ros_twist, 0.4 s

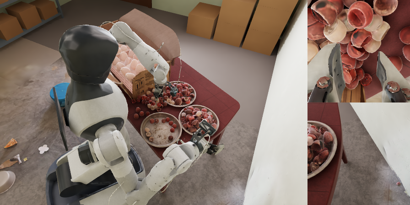R 458 -344 288, 93 25 -27, 26 -97 -3, 126. L 386 149 94, -7 4 -100, -64 -77 1, 34. Camera 3 -717 1123, 25 61 -75, 93 -38 0

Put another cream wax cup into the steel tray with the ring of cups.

right_twist: {linear: {x: 0.000, y: 0.000, z: 0.000}, angular: {x: 0.00, y: 0.00, z: 0.00}}
right_gripper: {position: 0.126}
left_twist: {linear: {x: 0.096, y: 0.162, z: 0.003}, angular: {x: 0.05, y: 0.06, z: 0.64}}
left_gripper: {position: 0.038}
